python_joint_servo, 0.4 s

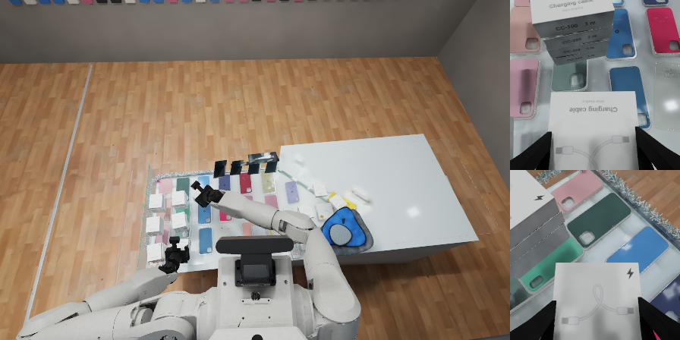R joints -48 -4 82 64 -57 -33 -11, 596 281 58, 40 54 -74, 80 -60 0, 62. L joints -37 78 -24 -123 73 -5 -37, 313 363 60, 67 0 -74, 0 -100 0, 62. Camera 8 3 1411, 48 -2 -88, -3 -100 0
right.servo_j([-0.834, -0.068, 1.437, 1.123, -0.997, -0.582, -0.185])
right.gripper.move(0.062)
left.servo_j([-0.649, 1.364, -0.423, -2.152, 1.276, -0.086, -0.653])
left.gripper.move(0.062)

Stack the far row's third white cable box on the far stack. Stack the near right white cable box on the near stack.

right.gripper.move(0.090)
left.servo_j([-0.649, 1.365, -0.423, -2.152, 1.276, -0.086, -0.653])
left.gripper.move(0.090)
